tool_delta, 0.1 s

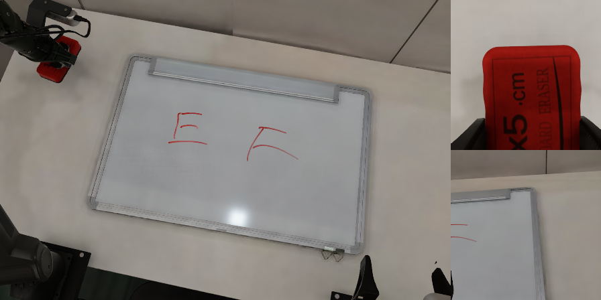R 262 656 48, 13 44 89, 99 4 -16, 100. L -380 833 531, 11 96 27, 93 0 -37, 54. Camera 923, 0 94 35, 100 0 0

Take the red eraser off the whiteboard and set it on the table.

R500500500 L503434525503498486490
